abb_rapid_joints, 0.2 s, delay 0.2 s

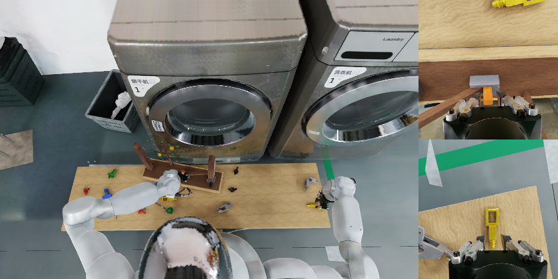R joints -57 34 25 67 149 -4 75, 340 -592 156, 0 1 -100, -98 22 0, 28. L joints 6 -49 62 -93 80 -19 46, 526 118 194, 50 -11 -86, 22 98 0, 28. Camera 41 -41 1491, 47 1 -88, -3 -100 -2
T_ROB_R: MoveAbsJ [-57.2,34.4,25.4,67.0,149.4,-4.2,74.6], vmax, fine, tool0;
T_ROB_R: g_MoveTo 27.9;
T_ROB_L: MoveAbsJ [6.3,-48.8,61.9,-92.7,79.7,-18.8,46.4], vmax, fine, tool0;
T_ROB_L: g_MoveTo 28.3;

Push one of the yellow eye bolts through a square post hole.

T_ROB_R: MoveAbsJ [-55.2,36.2,23.6,63.4,147.9,-5.7,72.8], vmax, fine, tool0;
T_ROB_R: g_MoveTo 28.6;
T_ROB_L: g_MoveTo 28.5;
